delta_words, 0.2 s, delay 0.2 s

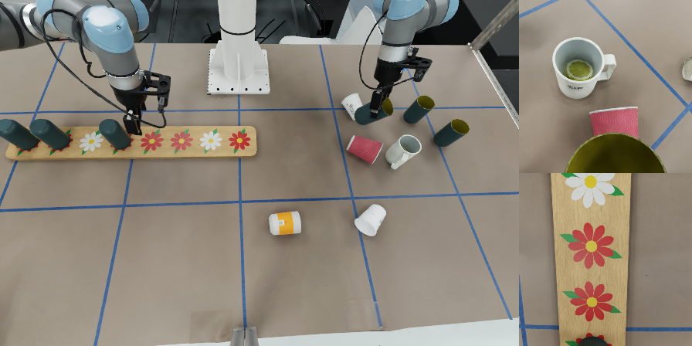R -328 613 440, -19 98 -1, 5 0 -100, 88. L 427 629 522, 15 93 -34, -61 -19 -77, 69. Camera 810, 4 91 41, 100 -5 0

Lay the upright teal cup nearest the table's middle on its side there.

R right 59 up 46 near 25 tipaway 1 tipright 25 close 1 L left 61 up 45 near 24 tipaway 7 ccw 8 tipleft 14 close 41
